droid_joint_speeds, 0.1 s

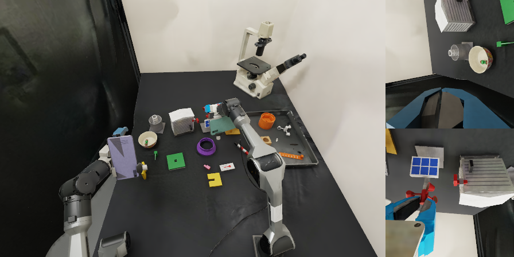R joints 19 122 -120 -1 51 -39, 632 -89 168, 69 17 -71, -23 97 1, 14. L joints 18 54 -59 -34 51 -99, 330 258 268, 87 -16 -47, -47 8 -88, 48. Camera -112 -6 858, 66 1 -75, 1 -100 -1

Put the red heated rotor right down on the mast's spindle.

[-0.05, 0.02, -0.04, 0.11, 0.08, -0.07, 0.78, 0.00, 0.00, 0.00, 0.00, 0.00, 0.00, 0.68]
